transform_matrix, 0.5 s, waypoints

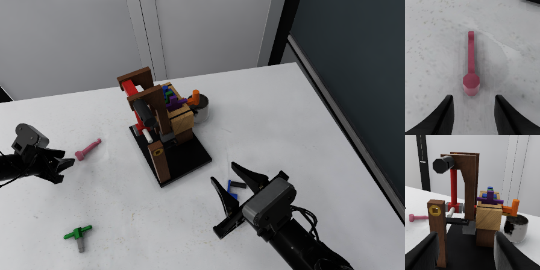R 279 -132 220, 88 47 -8, 48 -88 5, 44. L 483 267 51, 50 -49 -71, -71 -71 -1, 36. Camera 81 -54 646, 57 -9 -81, -16 -99 0
right matrix: 0.045 0.479 0.877 0.279 0.078 -0.877 0.474 -0.132 0.996 0.047 -0.076 0.220; gripper: 0.044
left matrix: 0.498 -0.706 0.503 0.483 -0.506 -0.708 -0.493 0.267 0.705 -0.009 -0.710 0.051; gripper: 0.036

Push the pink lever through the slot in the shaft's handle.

right matrix: 0.041 0.503 0.863 0.278 0.022 -0.864 0.503 -0.140 0.999 -0.002 -0.047 0.219; gripper: 0.045
left matrix: 0.503 -0.703 0.504 0.483 -0.503 -0.712 -0.490 0.269 0.703 -0.007 -0.711 0.049
